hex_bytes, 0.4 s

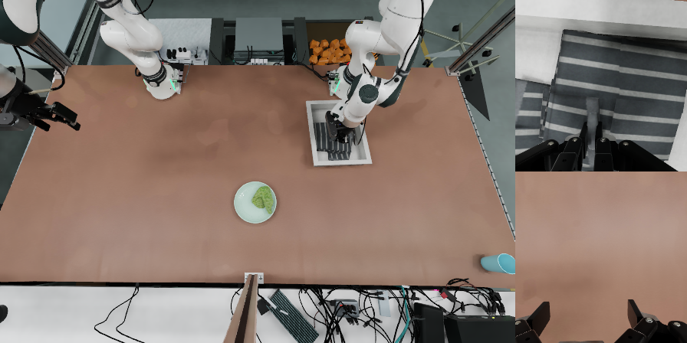R -579 576 336, 1 100 -3, -100 1 0, 88. L 400 1005 525, 1 100 1, -11 -1 99, 12. Camera 1055, -1 95 33, 100 1 0

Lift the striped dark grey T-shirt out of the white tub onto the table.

75868084992C82461E4BD85380A54C8007F3822FF8
